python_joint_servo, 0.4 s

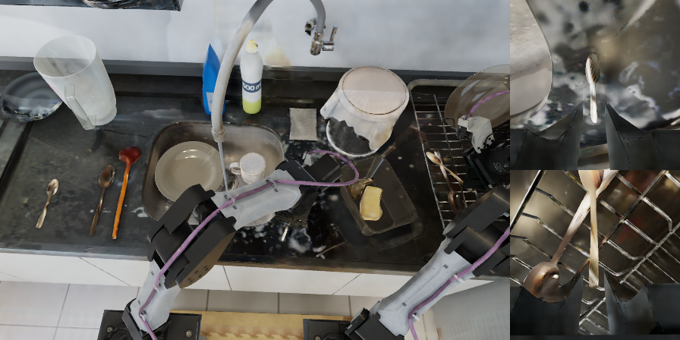R joints -43 133 130 -84 -23 -81, 358 -511 116, 31 26 -92, 64 -77 -1, 21. L joints -50 121 90 -48 -6 -27, 266 -82 26, 20 -8 -98, -38 -92 0, 22. Camera -32 0 849, 48 1 -88, 4 -100 1
right.servo_j([-0.743, 2.313, 2.261, -1.464, -0.408, -1.421])
right.gripper.move(0.021)
left.servo_j([-0.865, 2.104, 1.567, -0.845, -0.098, -0.466])
left.gripper.move(0.022)

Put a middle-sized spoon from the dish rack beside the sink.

right.servo_j([-0.742, 2.332, 2.237, -1.444, -0.404, -1.430])
right.gripper.move(0.020)
left.servo_j([-0.862, 2.158, 1.568, -0.841, -0.095, -0.473])
